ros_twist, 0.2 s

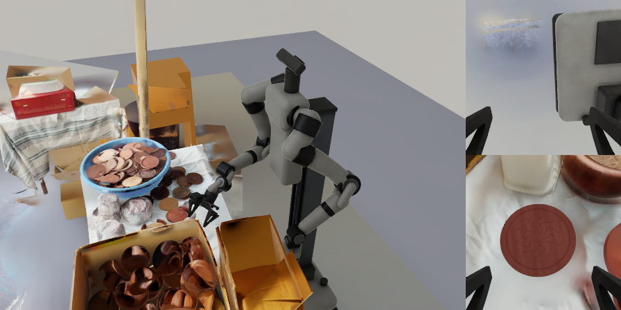R 443 41 40, 62 35 -70, 50 -87 0, 89. L 123 295 -167, 9 -1 -100, -8 -100 0, 89. Base. Camera 706 1310 1256, -26 -78 -56, -95 32 0

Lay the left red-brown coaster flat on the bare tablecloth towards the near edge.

right_twist: {linear: {x: -0.005, y: 0.014, z: -0.033}, angular: {x: 0.00, y: 0.02, z: 0.02}}
right_gripper: {position: 0.089}
left_twist: {linear: {x: 0.000, y: 0.000, z: 0.000}, angular: {x: 0.00, y: 0.00, z: 0.00}}
left_gripper: {position: 0.089}
cmd_vel: {linear: {x: 0.000, y: 0.000}, angular: {z: 0.00}}
